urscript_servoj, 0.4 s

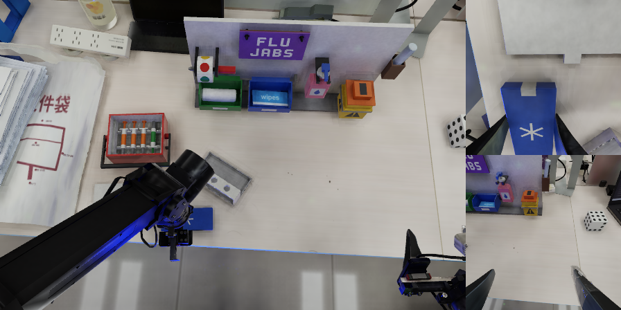R joints -1 25 34 -36 -6 -4, 233 -295 208, 87 7 -50, 9 -100 1, 83. L joints -36 105 67 -49 -1 -130, 265 118 16, 0 0 -100, 100 9 0, 46. Camera 162 13 759, 31 1 -95, 5 -100 1
servoj([-0.0226, 0.4413, 0.5978, -0.6326, -0.1080, -0.0751]) # right
rq_move(13) # right
servoj([-0.6348, 1.8379, 1.1673, -0.8613, -0.0205, -2.2636]) # left
rq_move(123) # left

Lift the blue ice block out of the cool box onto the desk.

rq_move(12) # right
servoj([-0.6348, 1.8382, 1.1671, -0.8582, -0.0206, -2.2636]) # left
rq_move(148) # left
